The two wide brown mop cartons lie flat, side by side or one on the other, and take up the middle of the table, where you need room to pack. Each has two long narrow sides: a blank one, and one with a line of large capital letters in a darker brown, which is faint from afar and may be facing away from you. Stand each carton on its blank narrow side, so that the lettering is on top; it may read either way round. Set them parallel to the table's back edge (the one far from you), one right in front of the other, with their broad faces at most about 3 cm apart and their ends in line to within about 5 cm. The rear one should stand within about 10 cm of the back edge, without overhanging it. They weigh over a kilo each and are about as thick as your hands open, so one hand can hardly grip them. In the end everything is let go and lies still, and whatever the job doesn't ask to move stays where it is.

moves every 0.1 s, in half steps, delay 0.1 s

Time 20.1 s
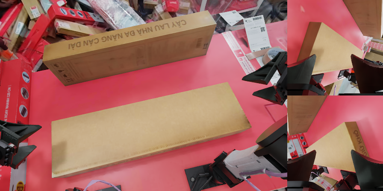C562 R583633324452565559564572473087 L412631287520564575550428548087

R491632436485490492500 L532632447485512505500
R484618461489490497500 L529618472489512499500
R479594473490494501500 L528594483493508496500
R485560484491496505500 L522560489494504493500
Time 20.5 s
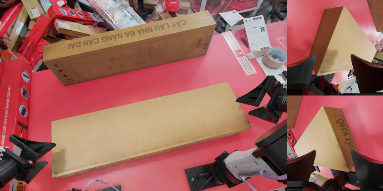C562 R582649315455570555569567472087 L415648279519569570556433550087

R485540484490498507500 L521538492493502490500
R488528487490498507500 L515524494495502491500
R488528487492498507500 L515524494495502491500
R488526489492500507500 L515522494495502491500
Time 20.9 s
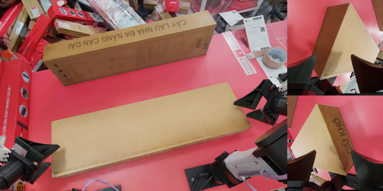C562 R582652315455570555570566473087 L416651279520569570556434549087

R488526489492500507500 L515522494495500491500
R488526489490500507500 L515522494495500491500
R488524489490500507500 L515522494495500491500
R488524489490500507500 L515522494495500491500
R488524489490500507500 L515522494495500491500
R488524489490500507500 L515522494495500491500
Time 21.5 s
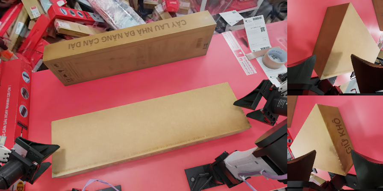C562 R582653315455570555570566473087 L416652279520569570556434549087

R488524489490500507500 L511518495496500493500
R491520490492500507500 L505512496496500495500
R494514493495500506500 L504506499
R497506497 L502504499
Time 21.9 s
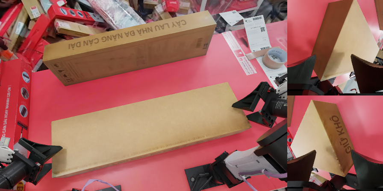C562 R581655313453571552569567471087 L417654278522569569554433550087

R498504499
R498504499
R498504499
R498504499
R498502499
R498502499
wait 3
R474500495497500505500 L525498505501500496500
R449500490497502509500 L547496511502500491500
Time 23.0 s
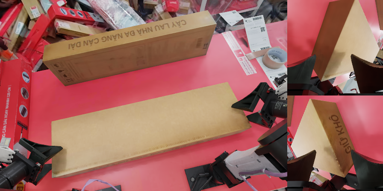C562 R580656313452571552568567470087 L418654278523570568554433551087

R436490488494504521500 L561488515504496480500
R428476490493506531500 L566476520507494469500
R414468490489510547500 L578466525512490450500
R399460490486514558500 L593456531517488437500
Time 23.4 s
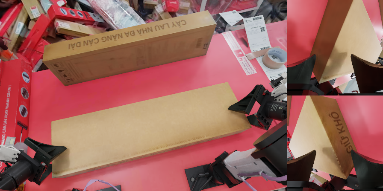C562 R578657312453572552569566471087 L420655278521571567556435551087

R402442506492512559500 L588438543521488437500
R403424518497512559500 L583420555526488440500
R400396536501512560500 L579392570530490441500
R398372551506514563500 L578368585536490439500
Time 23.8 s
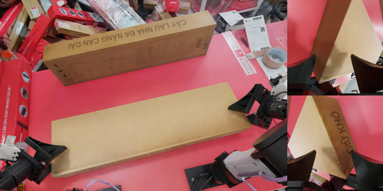C562 R578656313453573550571565472087 L420654279521572566558436551087

R394352565509514566500 L575344599542492437500
R393338574515514571500 L578332606546494436500
R389324581519510571500 L581320611550498435500
R385316582522506575500 L586314612551502435500
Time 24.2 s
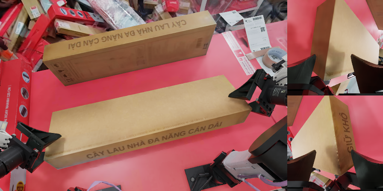C562 R576645321453571552571565475087 L418643288521570568559435548087

R378312580525500576500 L590310613554510436500
R375310577528494579500 L595310609558516435500
R371312572530488581500 L604314605557524431500
R366312569531480585500 L612316596554532430500
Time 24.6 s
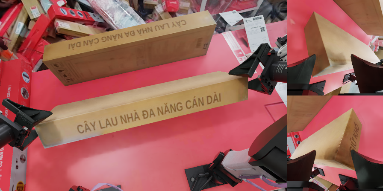C562 R574629335452564560571568483087 L416627302519561577562432539087

R361320560530472585500 L619330590551540433500
R355326552525464584500 L623334584551544435500
R350340543525458582500 L627346581549548440500
R344346538524454580500 L631356576545552441500
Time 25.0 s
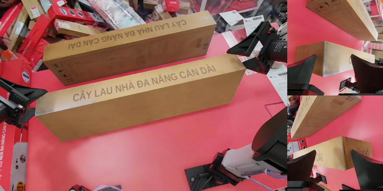C562 R572622350451556567569572491087 L414619317520552583562428531087

R343356526519450578500 L637368568539556442500
R340366516514448575500 L640378563535558444500
R337370507513444573500 L646380555534560446500
R335368499510442570500 L648378550533562449500
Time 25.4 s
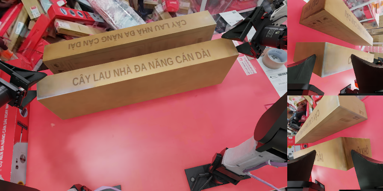C562 R570620364449548572567574498087 L411618331520545587562426524087

R334368489510440568500 L652376540531564449500
R334368483511438566500 L657376537531566451500
R333374473509436564500 L660382527529566452500
R335382464506434561500 L665388520527568452500
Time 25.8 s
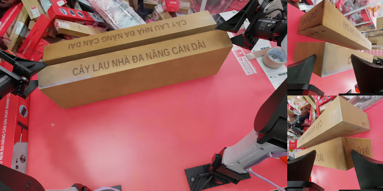C562 R568620374449544574566575501087 L409618340519541589562424522087

R338394452503434560500 L667398507524568453500
R338402446503434560500 L668406498524568453500
R338404440503434560500 L669408493524568453500
R337410438503434560500 L670418489521570452500
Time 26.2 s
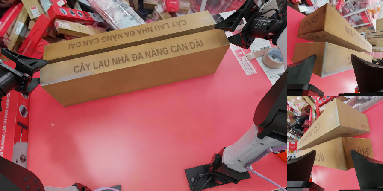C562 R567623377448544573565576500087 L409620344519541590561424522087

R341428435497436559500 L669440485514568450500
R343444436491440561500 L669456485509566447500
R356462445487448556500 L655472489506558450500
R369484452484454551500 L639500490498550451500
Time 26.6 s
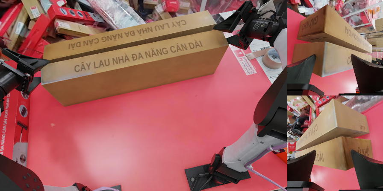C562 R567625378449544574565576500087 L408622345519540590561424521087

R402498465484468538500 L603514494495536462500
R435512480487482527500 L566526499492520473500
R473514493490492516500 L527528498491508484500
R509516503491502505500 L484528496490498495500
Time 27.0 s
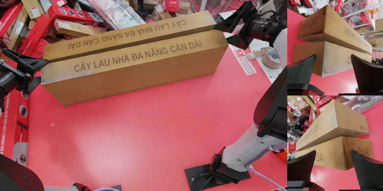C562 R567625378449543574565576500087 L408622345519539590561424521087

R536506508493502504500 L458518492492498494500
R563490517 L433500486
R558464506 L440462480505502503500
R546440493513496496500 L461434474512504511500
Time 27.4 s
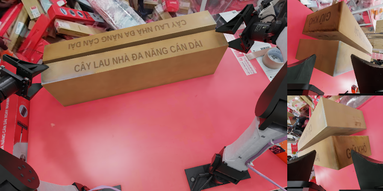C562 R572629378448548570561579491087 L403628343520546587555422529087

R522442470511494495500 L491440463509508510500
R514452456509494495500 L504448451507506510500
R511454467511496495500 L502446464510506514500
R506450484516496491500 L502448479513506515500
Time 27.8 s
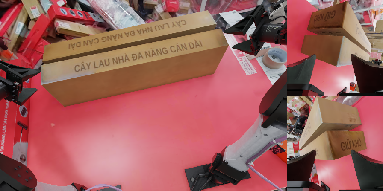C562 R577628374447550569560579489087 L401625337520548586554422531087

R495452491515494494500 L503464491511506509500
R494458493513496496500 L502472493508504506500
R494458495511496497500 L500472494508502506500
R496458495511498497500 L500472494508502506500
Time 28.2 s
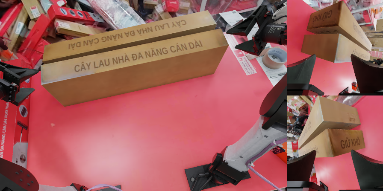C562 R578627373447549569561579490087 L401623336520546586556422529087

R496458495511498497500 L500472494508502506500
R496458495511498497500 L500472494508502506500
R496458495511498497500 L500472494508502506500
R496458495511498497500 L500472494508502506500
R497464497510498497500 L501476496506502507500
R499476498508498498500 L501482498506502505500
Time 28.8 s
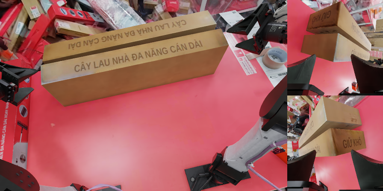C562 R577624372447548570562578493087 L401621335520545587557422527087

R502488501 L500490500
R502492501 L498494501
R503492503 L498494501
R503494503 L498494499
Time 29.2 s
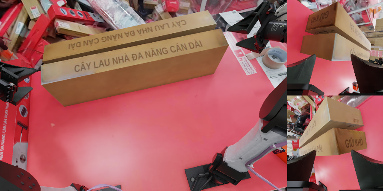C562 R577623372447547571562578495087 L401620335520544587558423526087

R503494503 L498496501
R503492503 L498496501
R503492503 L500496500
R503494503 L498496501
R503492503 L500496500
R503494503 L500496500
R503494503 L500496500
R506484484500500492500 L503486482496500507500
R508476464498502486500 L509478466491500513500
R513462444499502475500 L511464447487498520500
R520452435500502465500 L507452439486498531500
R525452430500502458500 L501446435486498538500
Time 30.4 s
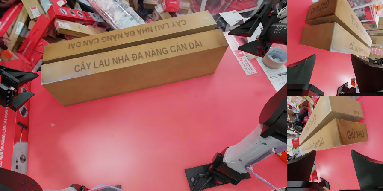C562 R576620364448551568563577491087 L406618328521551584558425531087

R531458430499500454500 L499448434485500542500
R531470443498500459500 L492462446486500538500
R529480458499500463500 L489472457489500533500
R525494480498500473500 L482486476492498523500
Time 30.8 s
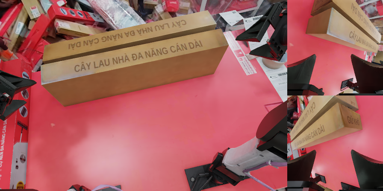C562 R577612351456560566575566490087 L409611317514559579568436535087

R521500492499500484500 L482494489494498514500
R517502501498502488500 L484496496495498510500
R515502502498502492500 L487494500496498507500
R513502502498502494500 L487496500497498505500
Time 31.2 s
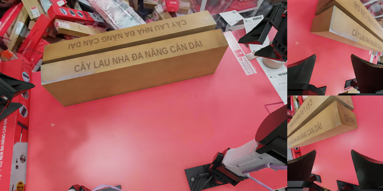C562 R578611349459563566579560491087 L409610315511561578572441536087

R511500503498502494500 L488496502497498505500
R511502503498502494500 L490496501497496505500
R511502503498502494500 L490496501
R511502503496504495500 L490496501
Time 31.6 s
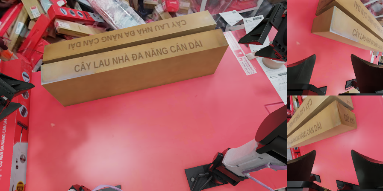C562 R579611349459563566580560492087 L408610315511561578572441536087

R511500503497504497500 L490496501
R511500503 L490496501
R509500503 L492494502
R509500503 L492494502
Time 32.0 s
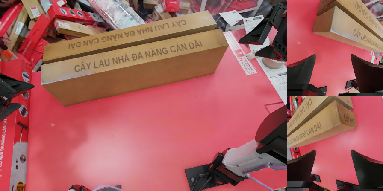C562 R579611349460563566580560491087 L408610315510562578572442537087

R509502503 L492494502
R509502503 L494494502
R509502503 L494494502
R509500503 L494494502
R509502503 L494494502
R509502503 L494494502
R509502503 L494494502
R509502503 L496496501
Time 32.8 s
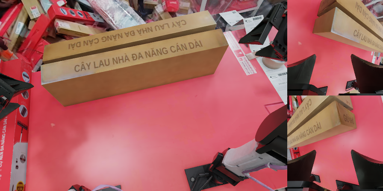C562 R579611349460563566580559491087 L407609315509562578573443537087

R509502503
R509502503
R507504504
R507506502
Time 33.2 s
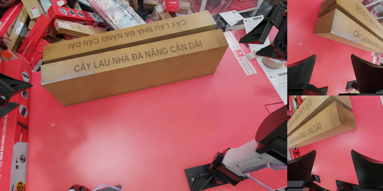C562 R579610349461563567580559491087 L407609315508562578573443537087

R507506502 L500504500
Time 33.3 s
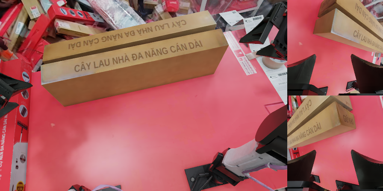C562 R579610349461564567581559491087 L407609315508562578573443537087

done
